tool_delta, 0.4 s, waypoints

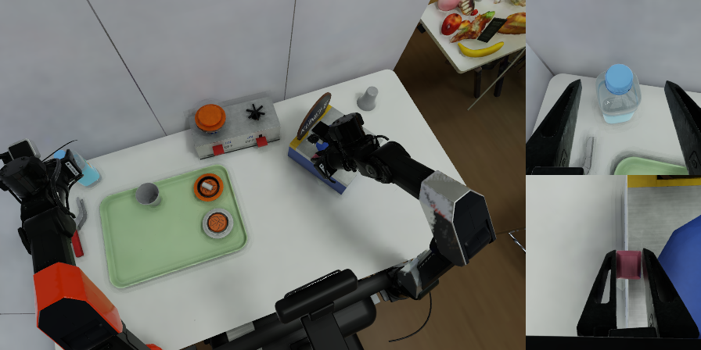R 149 785 355, -44 82 38, 65 0 76, 18. L -492 694 305, -42 49 76, 88 0 48, 65. Camera 903, 0 93 36, 100 0 0

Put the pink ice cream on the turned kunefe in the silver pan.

R521377542512499483488 L500500500500500500501
